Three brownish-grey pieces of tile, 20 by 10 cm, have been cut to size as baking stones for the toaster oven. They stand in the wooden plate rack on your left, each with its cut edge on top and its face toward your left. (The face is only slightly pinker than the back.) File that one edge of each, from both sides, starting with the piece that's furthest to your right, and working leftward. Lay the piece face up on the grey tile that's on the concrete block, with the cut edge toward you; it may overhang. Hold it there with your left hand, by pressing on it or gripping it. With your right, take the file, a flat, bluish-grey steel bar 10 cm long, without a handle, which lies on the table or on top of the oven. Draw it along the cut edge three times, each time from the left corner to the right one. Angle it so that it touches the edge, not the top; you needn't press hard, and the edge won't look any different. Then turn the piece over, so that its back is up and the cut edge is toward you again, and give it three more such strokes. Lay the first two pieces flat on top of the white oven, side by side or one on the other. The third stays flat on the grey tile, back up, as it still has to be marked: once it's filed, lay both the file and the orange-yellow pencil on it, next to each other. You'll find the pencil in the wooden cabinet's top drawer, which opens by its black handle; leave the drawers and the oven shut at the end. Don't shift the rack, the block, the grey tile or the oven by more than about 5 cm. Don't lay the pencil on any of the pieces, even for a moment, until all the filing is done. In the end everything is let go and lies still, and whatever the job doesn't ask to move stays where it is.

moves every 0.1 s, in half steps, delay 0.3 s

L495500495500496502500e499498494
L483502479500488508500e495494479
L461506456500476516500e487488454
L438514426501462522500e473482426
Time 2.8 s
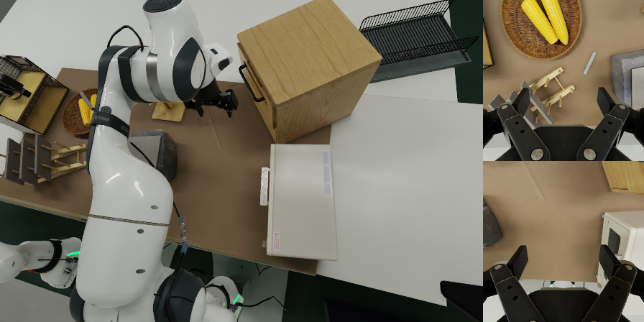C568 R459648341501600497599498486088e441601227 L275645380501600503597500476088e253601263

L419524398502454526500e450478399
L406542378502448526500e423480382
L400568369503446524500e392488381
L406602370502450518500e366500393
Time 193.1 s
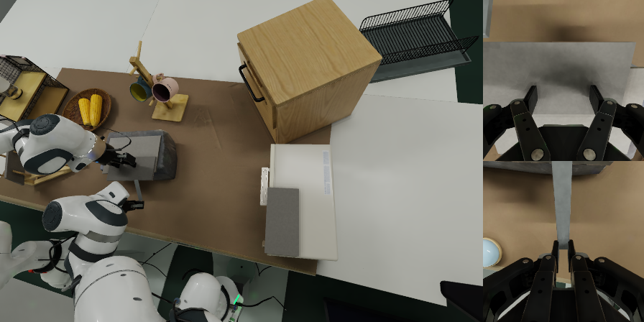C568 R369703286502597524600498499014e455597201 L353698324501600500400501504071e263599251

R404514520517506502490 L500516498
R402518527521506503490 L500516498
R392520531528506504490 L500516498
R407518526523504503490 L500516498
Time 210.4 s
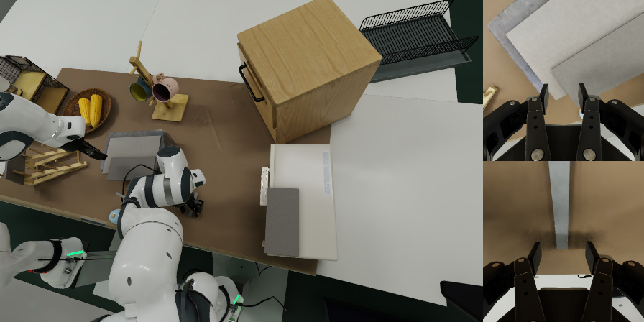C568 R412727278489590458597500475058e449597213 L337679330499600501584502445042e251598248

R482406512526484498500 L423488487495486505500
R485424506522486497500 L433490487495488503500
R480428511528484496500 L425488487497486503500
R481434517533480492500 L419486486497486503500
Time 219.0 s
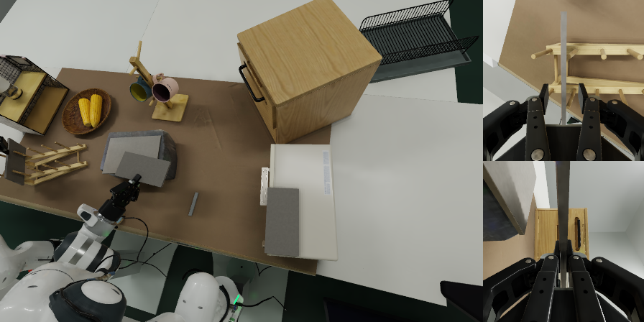C568 R381682307561501579502400499009e413599208 L219681339474596493592527529042e220603226

R570462465497530497491
R570462465497530497491
R575462462497532497491
R587460457497536497491
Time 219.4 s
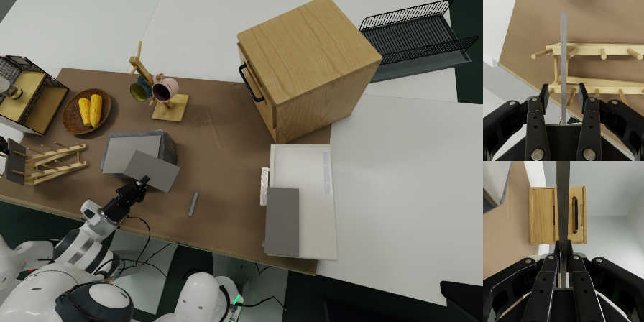C568 R391678304570500571502400499009e417598207 L219681339474596493592527529042e220603226

R570466465497528497491
R572466465495530497491
R579466461495532497491
R589466457495536497491
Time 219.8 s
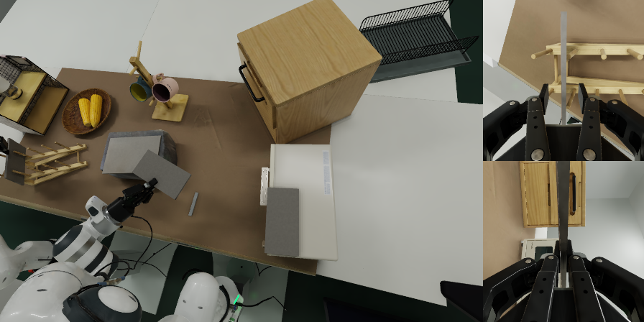C568 R401674300579500561502400498009e421597206 L219681339474596493592527529042e220603226

R570472465495530497491
R571472463495530497491
R577472460495532497491
R586472455495536497491
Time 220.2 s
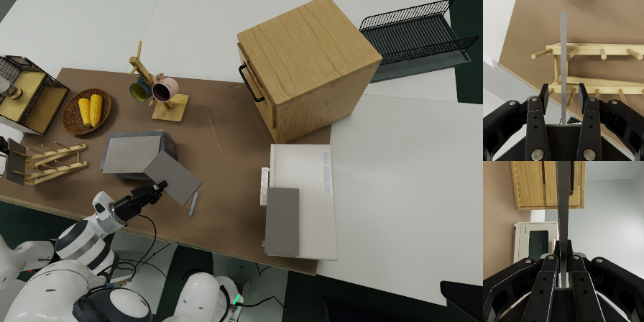C568 R413671296587500550501400498009e426596206 L219681339474596493592527529042e220603226

R570476463495530497491
R571478463498532499491
R576480458498534499491
R586480453498538499491
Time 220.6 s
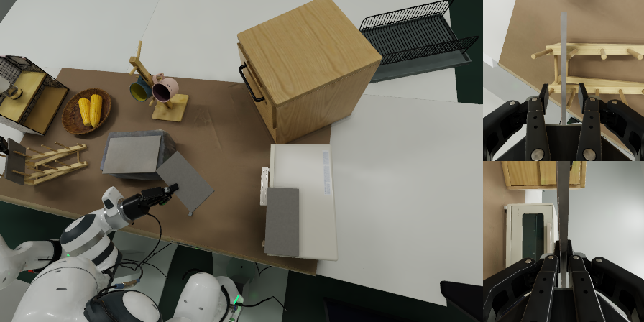C568 R424669292593500538501400499009e430596206 L219681339474596493592527529042e220603226

R567482460498530499491
R569484459498530499491
R574484456500532498491
R583484452500536498491
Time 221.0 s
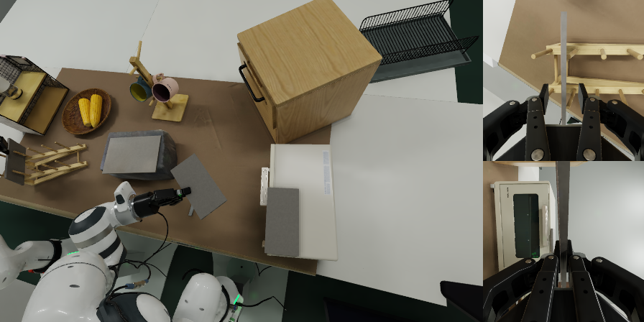C568 R435667288597501524501400499009e434595205 L219681339474596493592527529042e220603226

R567486460500530498491
R568486457500532498491
R570484455501534498491
R579484451501538498491
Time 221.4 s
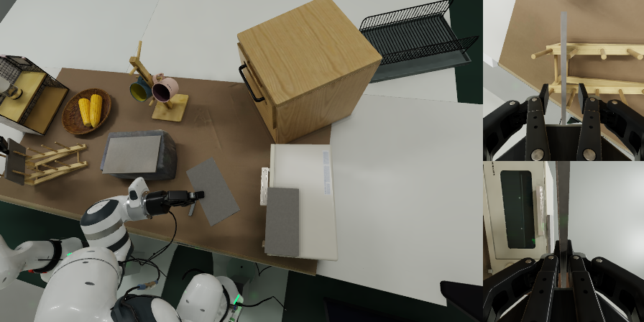C568 R447667284599501512501400500009e437595205 L219681339474596493592527529042e220603226

R562486459501530498491
R566486458502532500491
R568484457501532498491
R577482453501536498491
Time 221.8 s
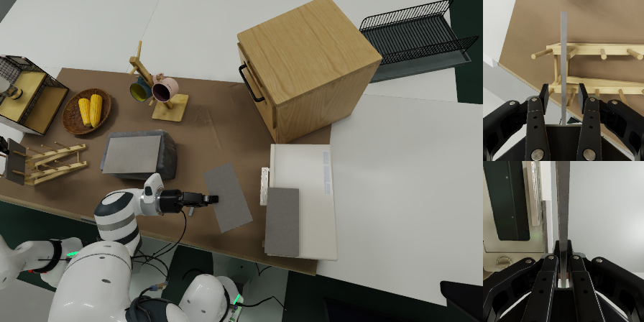C568 R458666280600501498501400500009e441595205 L219681339474596493592527529042e220603226

R561482461500530498491
R565482462500532498491
R567480462501532496491
R577478460501536494491
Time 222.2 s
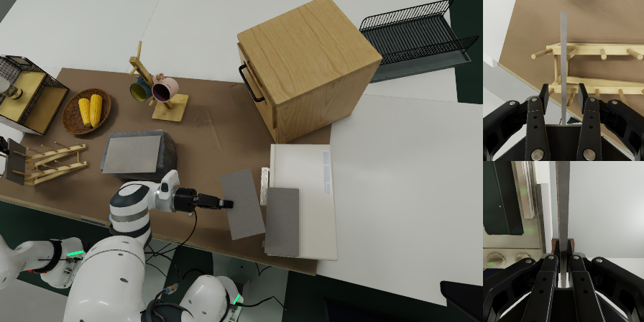C568 R469666275599502484502400500009e444595204 L219681339474596493592527529042e220603226

R561476469501528494491
R548494477501524494491 L496512499
R533508484501518494491 L493522497
R526520490501516494491 L493528497
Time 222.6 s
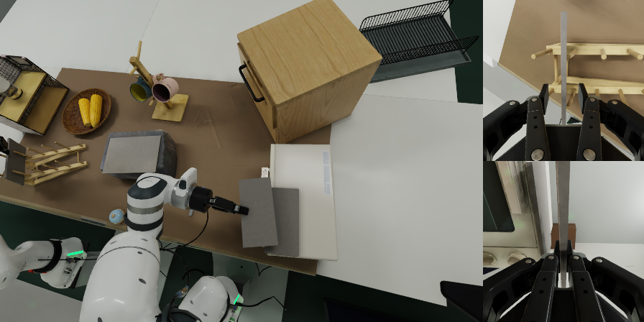C568 R481667270595502470503400500009e447596204 L219681339474596493592527529042e220603226

R521526493501514494491 L495532497
R516524496498514492491 L498530500
R508514498498512492491 L501524504
R500508500498510492491 L499526504
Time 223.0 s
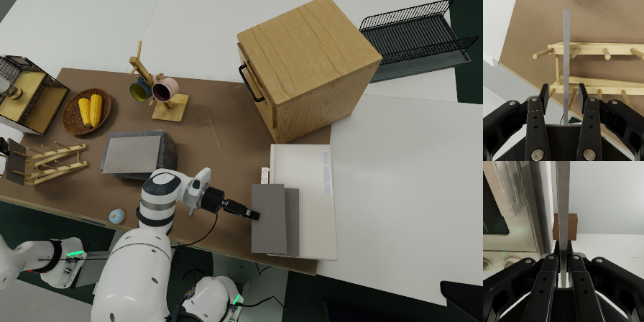C568 R487670267593503462503400499009e447596204 L217683339474596491592528529042e220603227

R494506501501508494491 L499526504
R492506502501508496491 L497530505
R492506502501508496491 L499530502
R494506501501508496491 L499530502
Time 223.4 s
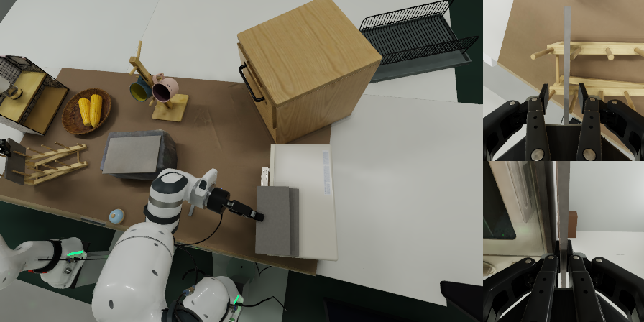C568 R490673266592502460502400500009e445596207 L217685338474596491592528529042e220603227

R494506501501508494491 L499530502
R494502499501508494491 L499524504
R494498499501506494491 L499518504
R494496499501506496491 L499512504
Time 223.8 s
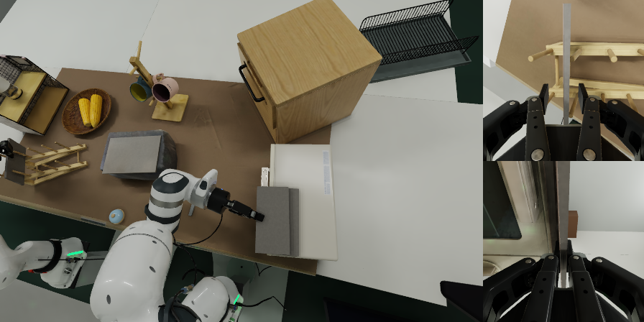C568 R490675266592502460502400500009e444596208 L216688338474596491592528529042e220603227

R494496499501506496491 L501510506
R494494501501506496491 L501510506
R494494501499506496491 L501510504
R495494503499506496491 L498506500
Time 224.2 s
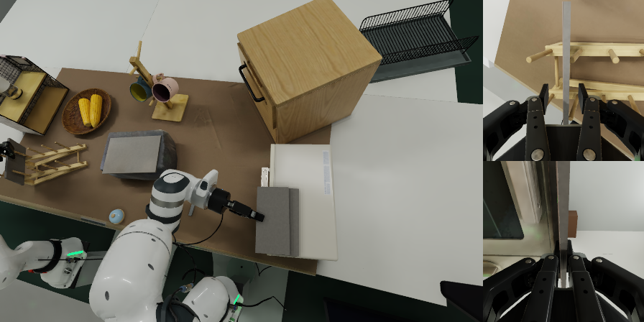C568 R490675266592502460502400500009e443596209 L216690338474596491592528529042e219604227

R495494503 L498504499
R495492503
R497494503
R496494501
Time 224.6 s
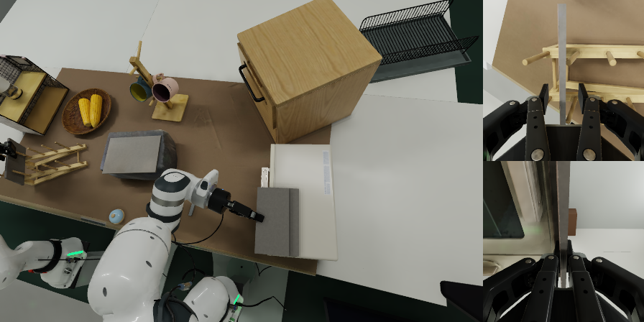C568 R489676266591501458501400500009e441596210 L216691339474596492592527529042e220603227

R498496499
R500496498
R500496498
R499496496
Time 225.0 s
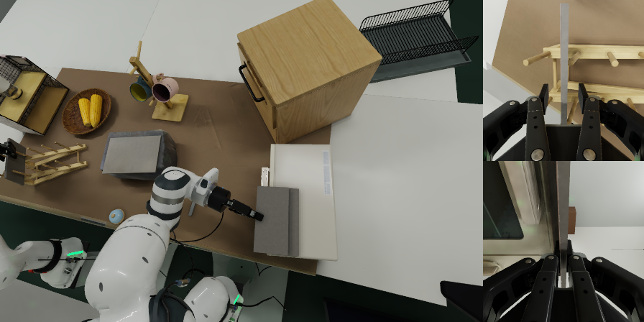C568 R489675266590500457500400500009e440596211 L216691338474596492592527529042e220603227

R500496498
hold
hold
hold
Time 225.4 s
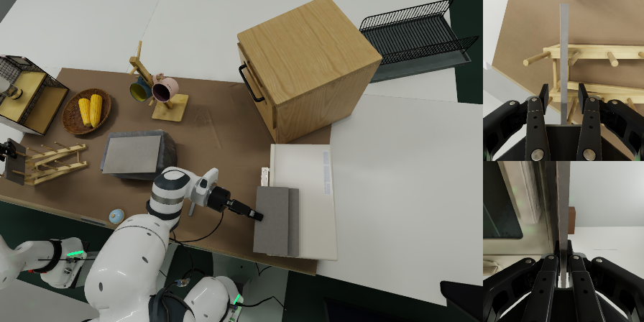C568 R489675266590499457499400500009e440596211 L216691338474596492592527529042e220603227

hold
R502502500500500502525 L500500498498500500460
R502504500500500502525 L500500500498500500460
R502506500500500502525 L500498500498500500460
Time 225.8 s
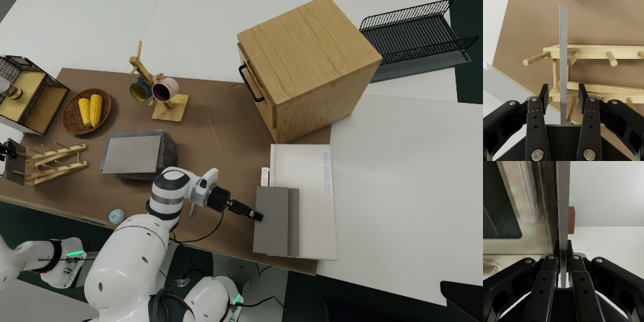C568 R489675266590499457499400500009e440596211 L216691339474596493592527529042e220603227

R502508500500498502515 L500498500498500500473
R474508502 L500498500498500500488
R446508504 L500498500498500500491
R435508505503498514500 L504468501498500500491
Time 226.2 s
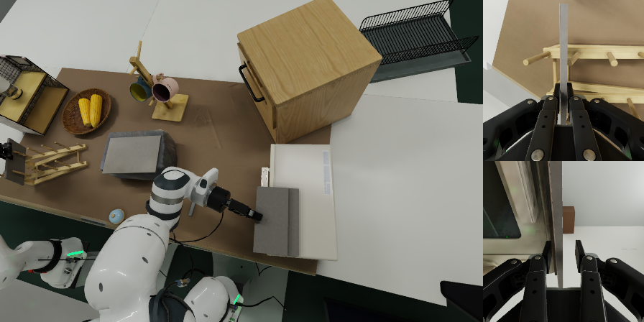C568 R489675266590499457499400500033e440596211 L216691338474596493592527529010e220603227

R438508506505498521500 L507438503498500500491
R450508505509500531500 L511408504
R469508501506500527500 L511416504
R473506500507500531500 L519410502501502496491
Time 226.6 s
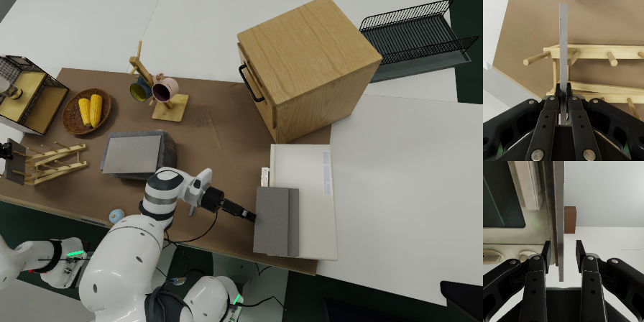C568 R483675266591502458502400500034e439596211 L216690338473596492592528529009e220603227

R471508499506498534500 L526408498501504494491
R465508498507496539500 L534400496500506492491
R469508501508496541500 L556408495504512491491
R478510501510494543500 L576422493506518492491
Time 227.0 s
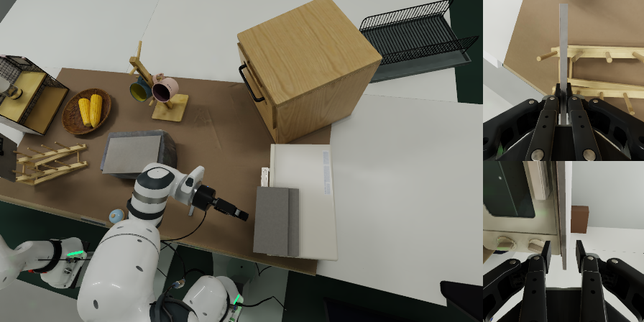C568 R477675267589514457513401496034e443596208 L217680340471595493591530529009e221603226

R486510501510494543500 L588440490508522492491
R490514502510492543500 L595458484509524494491
R493516504510492545500 L598470481511526493491
R493518504512492544500 L602480478513526493491
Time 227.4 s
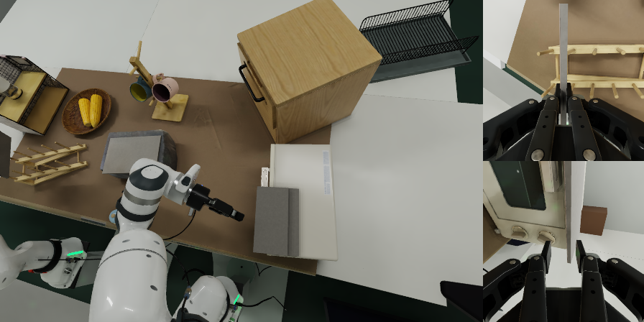C568 R474675267586530458530405493034e452596202 L224669340471596498592529526009e220603225

R495520505510494535500 L575488478508518492491
R497520507512494534500 L578492482510518491491
R498522509511492537500 L583494485515520492491
R498524509511492539500 L598494488517524492491
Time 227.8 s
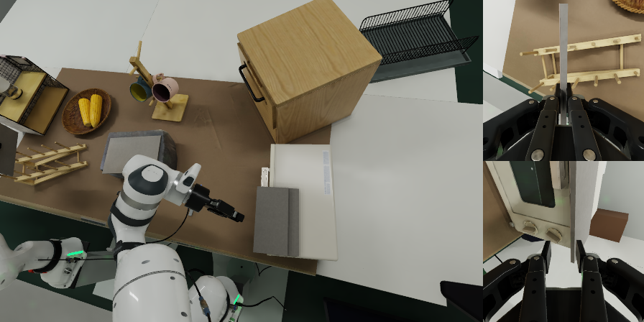C568 R473674266580546461547412490034e463599195 L238664339470595506595529515009e219605223

R497522507509494531500 L579496488515518492491
R497522507512494532500 L581494487515518494491
R496524507512494534500 L584494491517520494491
R496524509513492538500 L594492490519524495491
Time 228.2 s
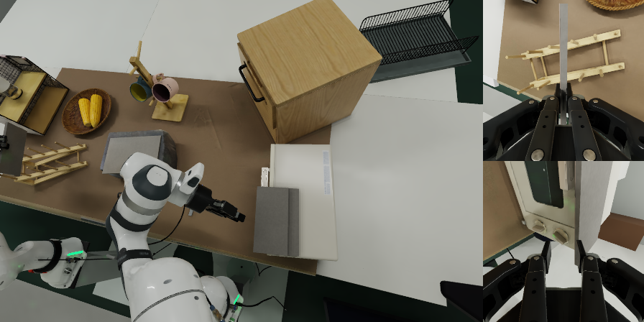C568 R473674266573559465559420488034e471602189 L249663338471595513596528506009e217606221

R496522507511494530500 L574492491516518496491
R496520507514492532500 L574494491516518498491
R494520510514492534500 L578494492518522500491
R494522510515490538500 L587494494521524501491
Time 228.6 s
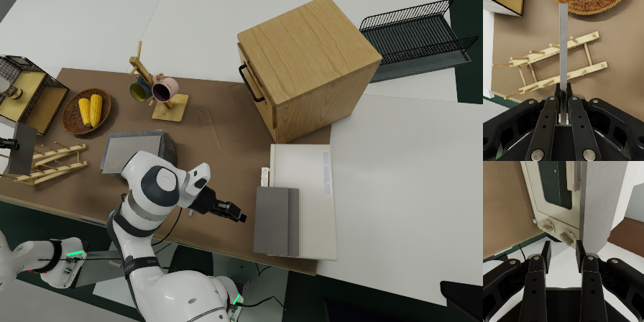C568 R473675266564570468570430486034e477607184 L261663336473594521596528497009e216606221

R496522509518490541500 L594496490524528505491
R496522507518490543500 L598496488526530504491
R494520508518490541500 L586498488524528505491
R492520508520490543500 L586500488524530507491
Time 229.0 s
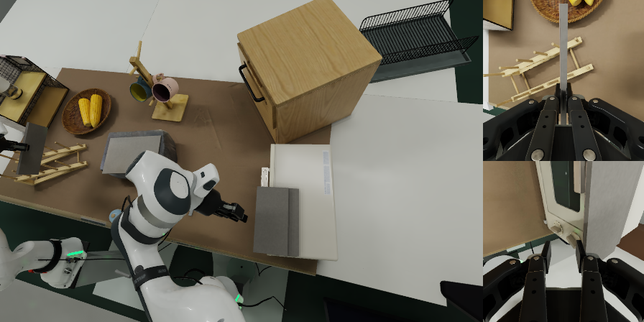C568 R474675266553580473580442486034e484612178 L273663335474592530594531488009e215606222

R490518509523488544500e533568431 L588502488527532508491
R490518509521490536500 L571502490522526505491
R490516509524490540500 L577504486524528507491
R490514511524490542500 L581506487525530509491
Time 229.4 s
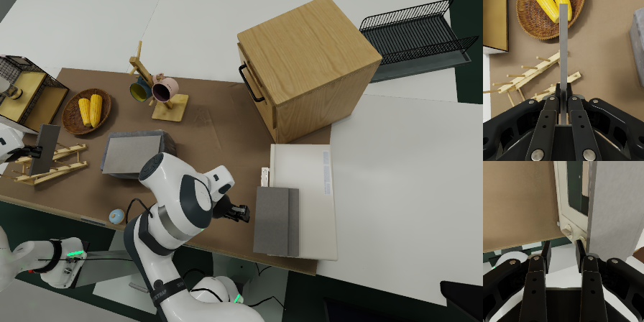C568 R474677266535592480591462486034e491622170 L288664333475585546589539476009e216606223

R488514511520490534500 L566504491522524507491
R488512511523490538500 L571508490523526509491
R486510511526488541500 L577510488526530513491
R496508511522492532500 L585514486528534516491
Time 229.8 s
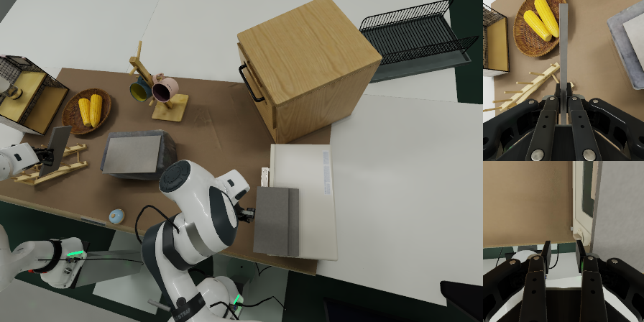C568 R475677266520597487597478487034e496630164 L298665331477579556583546469009e216606223

R508506508517496521500 L590518481531536517491
R530504507513498511500 L590520481531536519491
R549502507511498504500 L590520479532536521491
R563500508510500500500 L586520480532534523491
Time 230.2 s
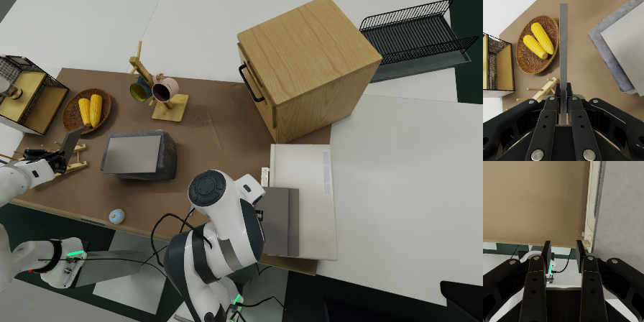C568 R475678266503600495599496490034e500640159 L308668329481570569573557463009e219604224

R574498508507500496500 L586520480532532523491
R563496508507502494500e478488476 L586520480533530525491
R553496508505502495500e479484482 L586522480531528526491
R537496508504502493500 L586522480533526527491
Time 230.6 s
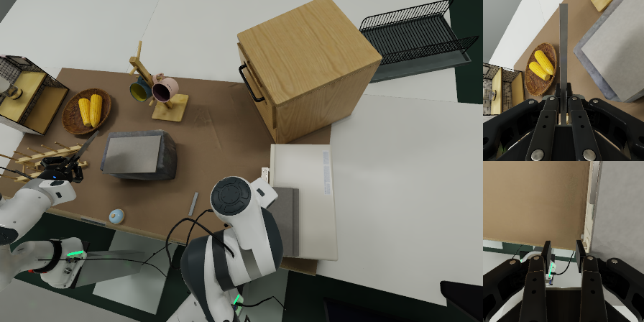C568 R480679265497600497600502491034e500645156 L321671325486556582557572461009e225602226

R529496510504500493500 L584520481533524529491
R497504513504502491500 L572514483533518527491
R469514517504504491500 L565506487530514524491
R439522522504506491500 L561500490527510520491
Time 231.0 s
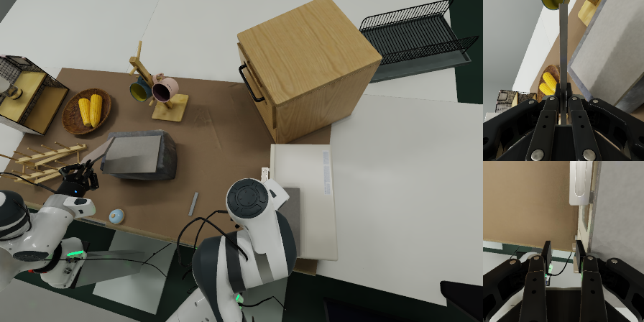C568 R484679265496600498600504491034e500646155 L333676322493540591540585465009e234599228

R440520524504508493500 L549492497522506513491
R426518525504510493500 L548492495522506513491
R418518525504510493500 L550492495522506515491
R406520528504510493500 L554496492524506517491
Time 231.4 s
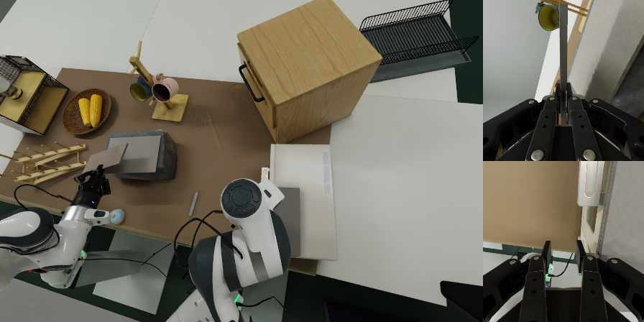C568 R481681266497600498600503491034e500646155 L341680319497527596524593474009e245598231

R423516524504510493500e476446510 L546494493522504513491
R421518524503510493500e474442512 L548502493522504513491
R420520525503512493500 L550506493524504515491
R409522525503512493500 L554510492526504516491
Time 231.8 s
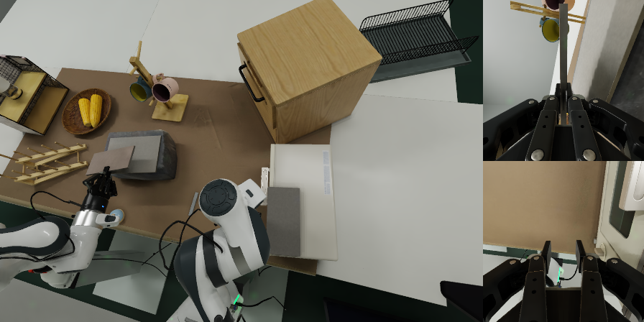C568 R470684267497600499599503489034e501645157 L347682317500518598515597482009e253598234

R425520523503510493500 L544508494521504512491
R423522524503510493500 L538526495516502509491
R418524525504510493500 L532540497514500507491
R411524525505512495500 L528548498516500507491
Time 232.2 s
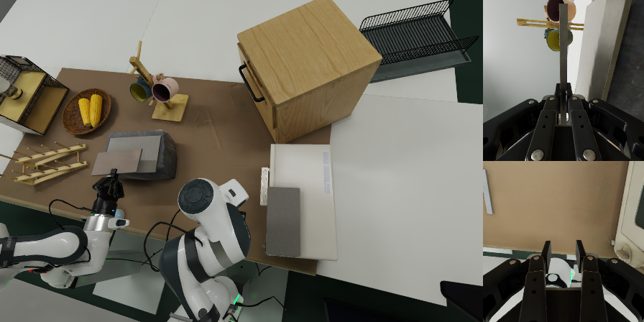C568 R458687269497600498599503487034e500640160 L352685316502509600506599491009e263598238

R423522522504510493500 L526542498513500505491
R431520520503510493500 L520528499511498502491
R439520520503508495500 L515510503508498500491
R445518521503508495500 L513494503508498498491
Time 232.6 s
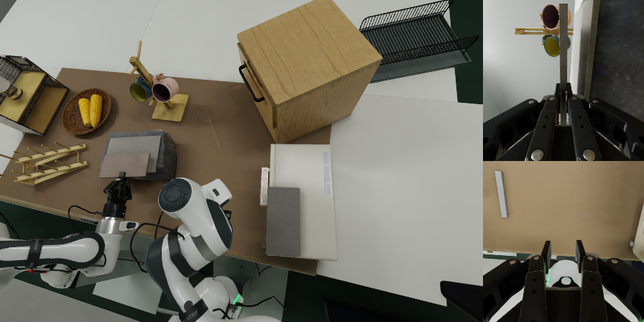C568 R447690271497600499599502484034e500636164 L356692315504504600500600496009e272601242

R451516520503508495500e468446520 L509488504508498498491
R457514516503508495500 L509488502505498497491
R462512515503508495500 L507490503506498499491
R467512516503508497500 L506490501506498499491
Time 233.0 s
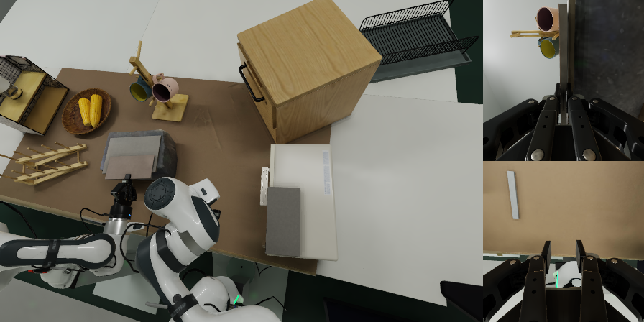C568 R440692272498600498598502483034e500632169 L357697315504503600499600497009e279603244

R469512515505506497500 L506492501506498499491
R468512514505506497500 L504492501
R468512514503506497500 L504494501
R472512513503506497500 L504494501
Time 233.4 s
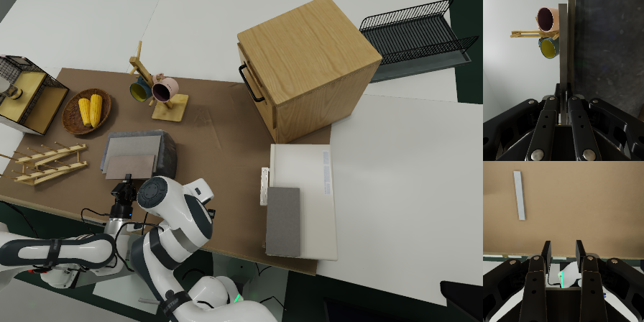C568 R435693273498600498598501481034e498629171 L358697315504502600499600498009e279603244

R478510511503506497500 L504494501
R482508512503506497500 L504494501
R484508512503504497500 L504494501
R484506512505504497500 L504494501
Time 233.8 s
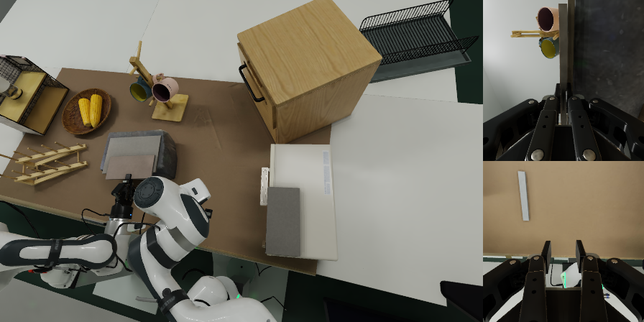C568 R433694273499600498598501481034e498628172 L358698315504502600499600498009e280604244

R484506512505504497500 L504492501
R488506509503504497500 L503492503
R495506505 L501492504
R500504502 L499494504
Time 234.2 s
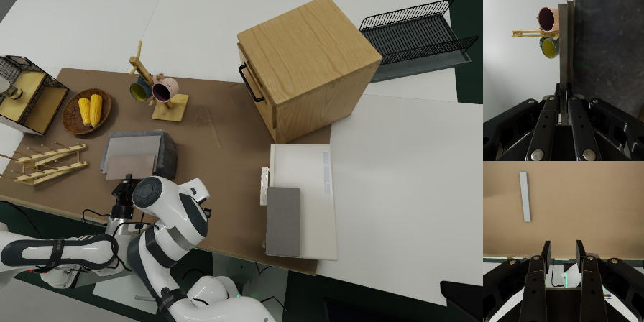C568 R432694274499600499598501480034e497627173 L358698314503501600499600499009e281604245

R504502501 L499496502
R506498499 L498496500
R506498499
R504498499
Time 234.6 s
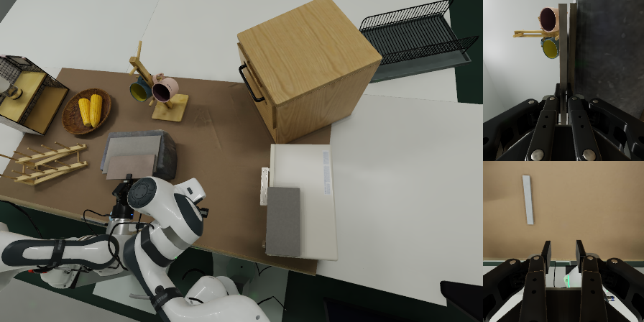C568 R431695274500600500598500479034e495624174 L358697315503500600500600500009e281604245

hold
hold
hold
hold
